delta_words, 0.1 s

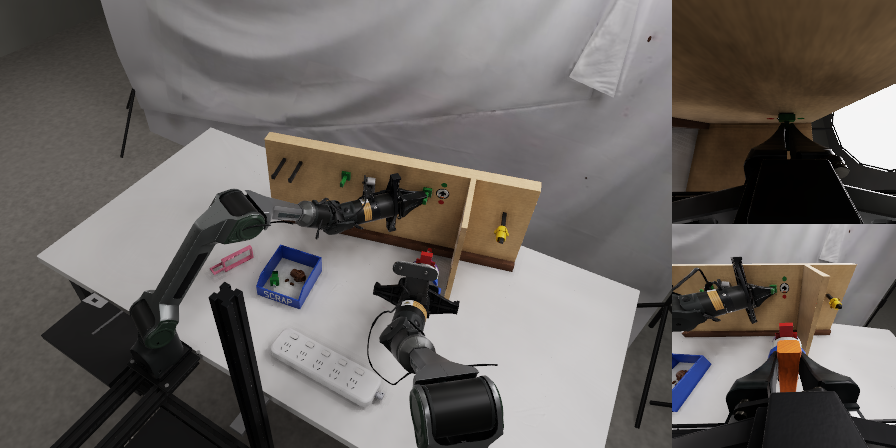R 174 826 671, 28 38 88, 95 -1 -30, 26. L 200 818 919, 95 -1 31, -1 -100 1, 6. Camera 1018, 0 70 71, 100 0 0

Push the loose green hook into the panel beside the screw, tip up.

R right 0 close 26 L left 1 away 6 ccw 1 close 6
